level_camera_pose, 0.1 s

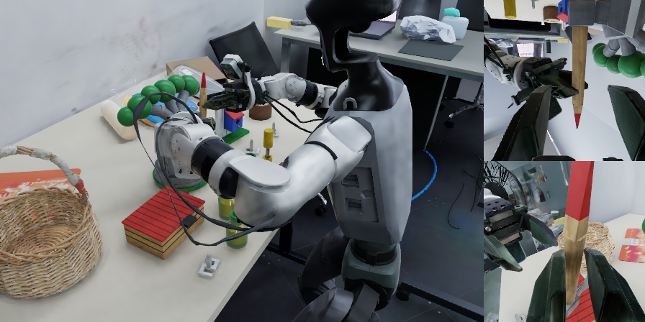R -73 362 759, -80 -6 -60, -59 26 76, 14. L -82 373 699, 13 33 93, -99 0 14, 44. Camera 609, 0 55 84, 100 -1 0
R482590440420494440441526576014 L479593425513533593401500514044

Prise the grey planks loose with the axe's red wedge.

R482587440421491440440525576000
